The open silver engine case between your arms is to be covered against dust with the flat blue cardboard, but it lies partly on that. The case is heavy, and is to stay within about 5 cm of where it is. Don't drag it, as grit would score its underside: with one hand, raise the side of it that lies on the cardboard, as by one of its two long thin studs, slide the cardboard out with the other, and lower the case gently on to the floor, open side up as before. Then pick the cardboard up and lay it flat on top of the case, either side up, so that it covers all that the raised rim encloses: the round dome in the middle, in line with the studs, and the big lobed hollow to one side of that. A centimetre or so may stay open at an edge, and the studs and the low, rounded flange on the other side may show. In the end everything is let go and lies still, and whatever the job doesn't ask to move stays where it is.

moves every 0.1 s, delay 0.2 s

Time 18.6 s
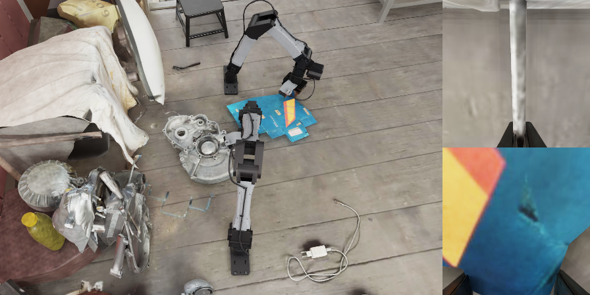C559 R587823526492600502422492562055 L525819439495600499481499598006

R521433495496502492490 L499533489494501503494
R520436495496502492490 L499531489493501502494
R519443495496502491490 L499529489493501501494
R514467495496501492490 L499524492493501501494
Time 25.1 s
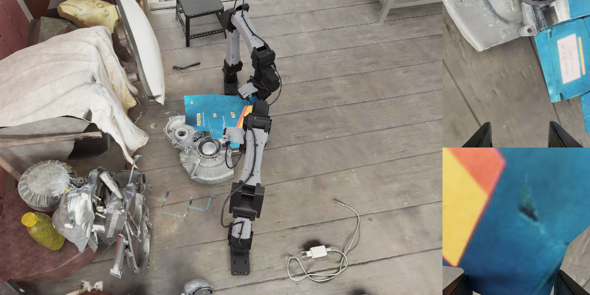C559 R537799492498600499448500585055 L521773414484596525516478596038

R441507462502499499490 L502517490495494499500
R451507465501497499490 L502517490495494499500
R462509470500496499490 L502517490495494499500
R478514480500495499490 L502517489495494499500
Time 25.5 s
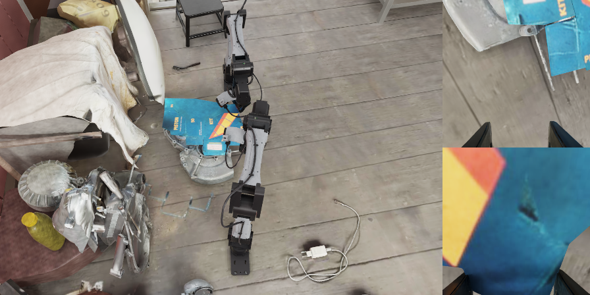C559 R514800481498600501455498589055 L521773414484596525516478596038

R487520486500494498490 L502517489495494499500
R496521492501493497490 L502513491496494498500
R500523498503494497490 L502510493497494498500
R501519503505496497490 L502510493497494498500
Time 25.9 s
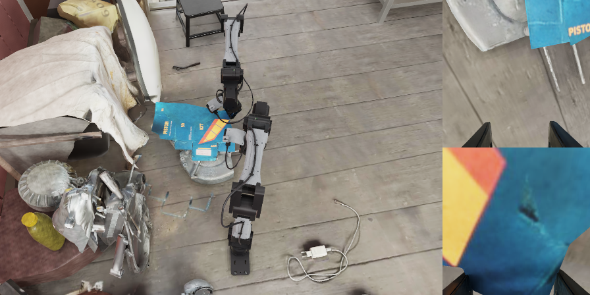C559 R507803475497600498455500589055 L521775413483596523517480597038

R502515503505498497490 L502510493497494498500
R502511502504499497490 L502510493497494498500
R502511502504499497490 L502510493497494498500
R502511502504499497490 L502508494498495498500
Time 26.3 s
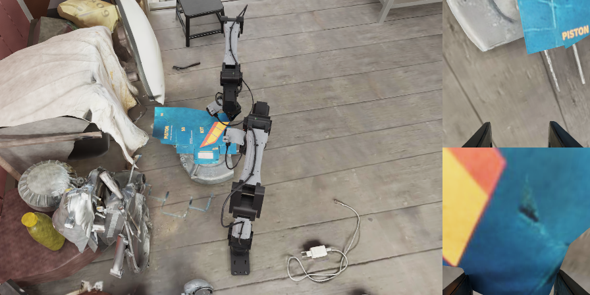C559 R507805475497600498452500588055 L521775413483596522516480597038

R502511502504499497490 L502505496499496498500
R502510502503499497490 L502502497499497499500
R502510502503499497490 L502501498
R501508502503499498490 L502501498
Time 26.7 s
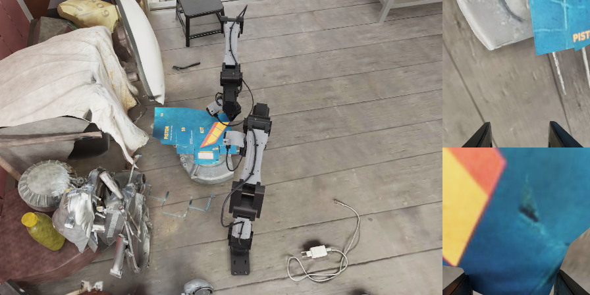C559 R507806475497600499451500587055 L521777411483596520512482598038

R501507501502500498490 L502501498
R501507501 L501501498
R501506501 L501501498
R501506501502500498490
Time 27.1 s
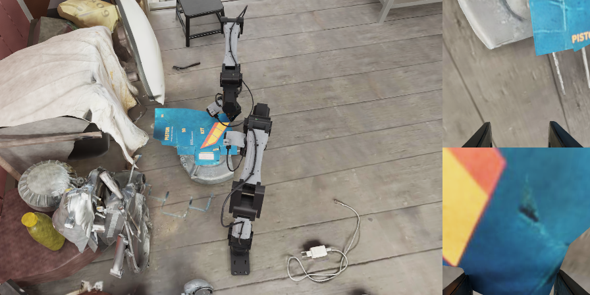C559 R507806475498600499451499587055 L521777411483597520512482598038

R501506501
R501506501
R500506501
R500506501
R501506501
R501505501
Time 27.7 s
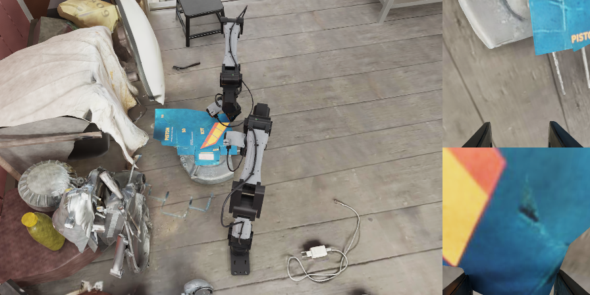C559 R507807475498600500451499587055 L521777411483597520511482598038

R501505501
R501504501
R501504501
R501504501
R501504501
R501504501
R501504501
R500503501
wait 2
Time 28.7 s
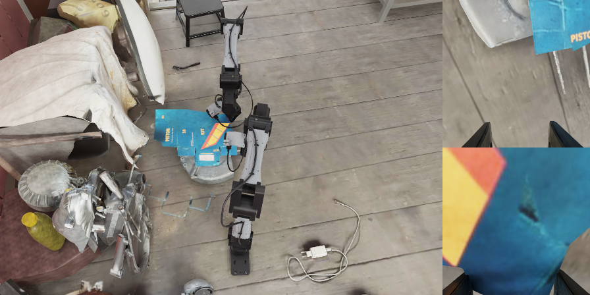C559 R508808475499600501451499587055 L521777411483597520511482598038

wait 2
R500500500501500500535
R500500500501500500536
R500500500500500500528
hold
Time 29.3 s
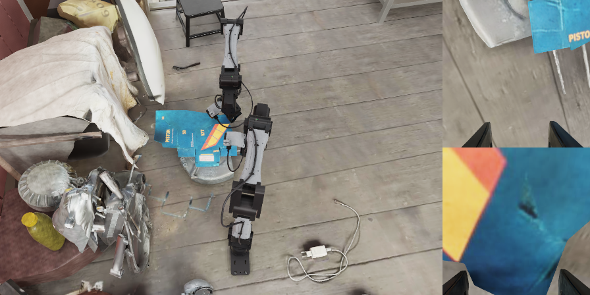C559 R508808476499600501451499587074 L521777411483597519511482598038

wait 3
R505489503497500500500
R510479507494500499500
R519465517491500498500
R526455525489501497500
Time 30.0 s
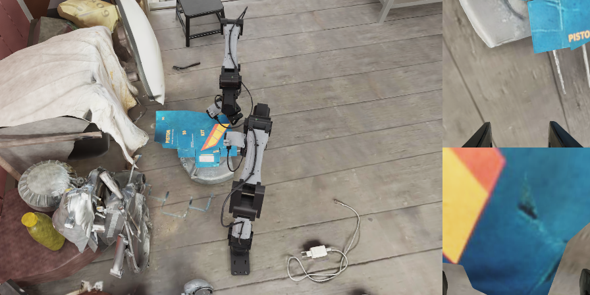C559 R508808476499600501451499587089 L521777411483597519511482598038

R529459531490501497500
R526469531491502497500
R521478529494503497500
R515486521497503498500
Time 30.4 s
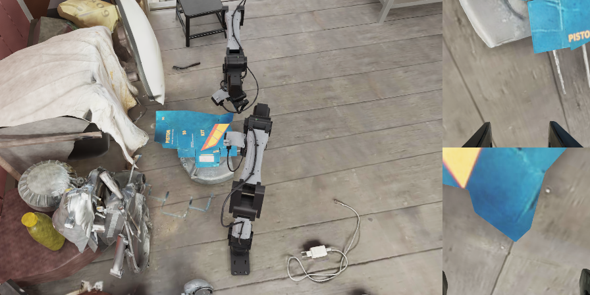C559 R514796483501599490449509585089 L521777411483597519511482598038

R512490517497503498500
R511492518498503499500
R510492519497502499500
R509491516497502499500
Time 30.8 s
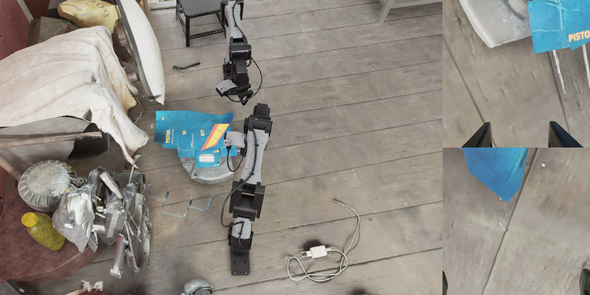C559 R519791491503599485450514585089 L521777411483597519511482598038

R507493514498503499500
R506494512
R505495512499502500500
R504495511498502500500
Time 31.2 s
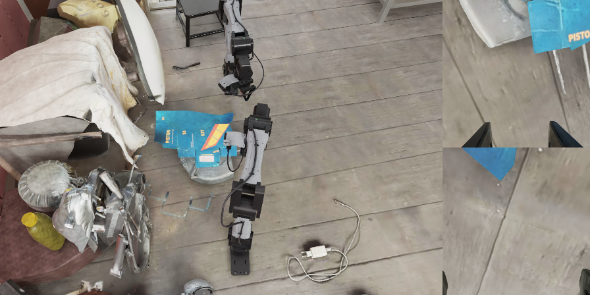C559 R522789494504598483450517585089 L521777411483597519511482598038

R504495512
R503495510
R501497507
R499498505
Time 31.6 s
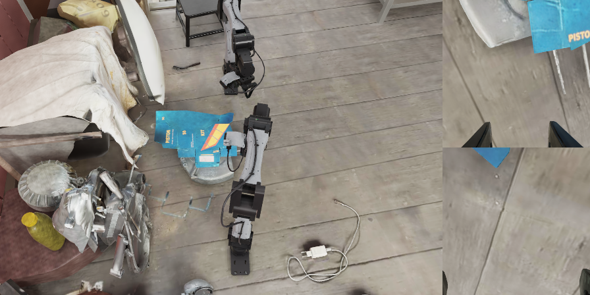C559 R523788497505598481451519585089 L521777411483597519511482598038

R499498504
R499498504
R499498504
R499498504
R499498504
R499498503
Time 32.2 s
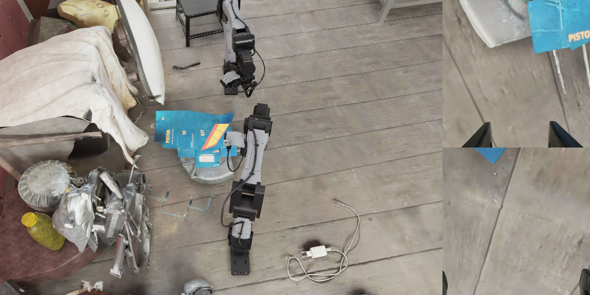C559 R524788497505598482451519585089 L521777411483597519511482598038

R498499502
hold
hold
hold
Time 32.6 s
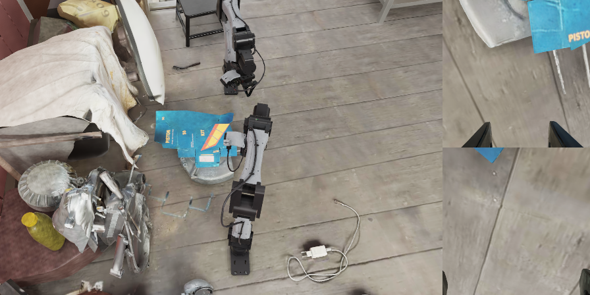C559 R524787498504598481452519586089 L521777411483597519511482598038

hold
hold
hold
hold
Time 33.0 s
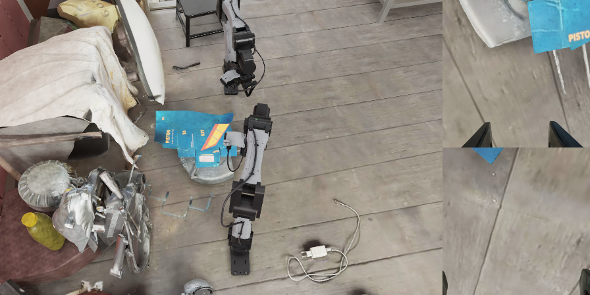C559 R523788498504598481452519586089 L521777411483597519511482598038

hold
hold
hold
hold
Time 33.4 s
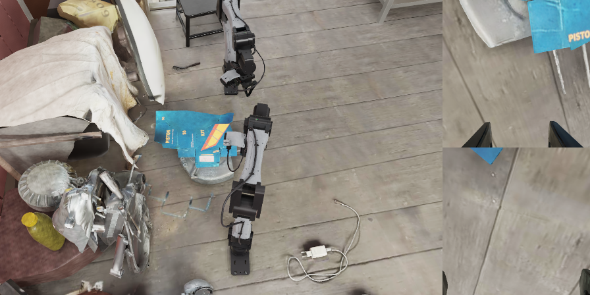C559 R523788498504598481452518586089 L521777411483597519511482598038

hold
hold
hold
hold
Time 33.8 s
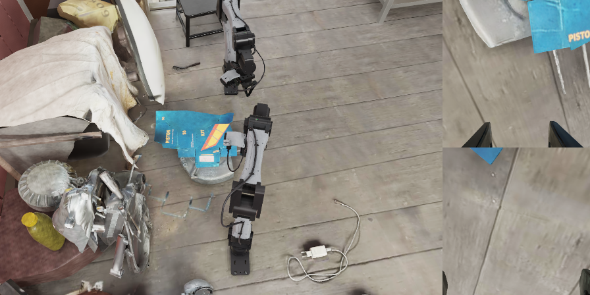C559 R523788498504598481452518586089 L521777411483597519511482598038

done
